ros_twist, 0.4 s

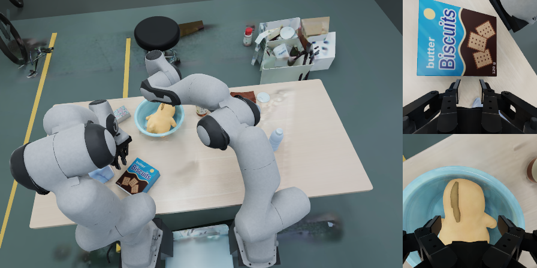R 629 148 128, 0 0 -100, -37 -93 0, 85. L 303 353 99, -45 -6 -89, -76 55 34, 28. Camera -154 -32 1176, 49 0 -87, -4 -100 -2

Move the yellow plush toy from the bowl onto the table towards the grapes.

right_twist: {linear: {x: 0.010, y: 0.025, z: -0.008}, angular: {x: 0.00, y: 0.00, z: -0.04}}
right_gripper: {position: 0.085}
left_twist: {linear: {x: 0.000, y: 0.000, z: 0.000}, angular: {x: 0.00, y: 0.00, z: 0.00}}
left_gripper: {position: 0.028}
